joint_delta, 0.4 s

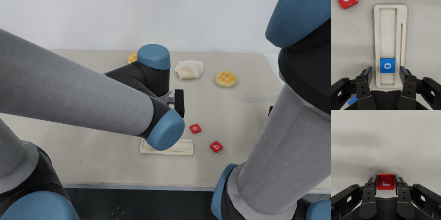R joints -212 -98 144 -136 -90 58, 335 -301 44, 0 1 -100, -100 0 0, 29. L joints -230 -94 139 -136 -90 41, 328 73 48, 0 0 -100, -100 0 0, 50. Camera -116 41 593, 72 1 -70, 2 -100 1

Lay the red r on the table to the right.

R499505502493499499471 L495506504493501496501
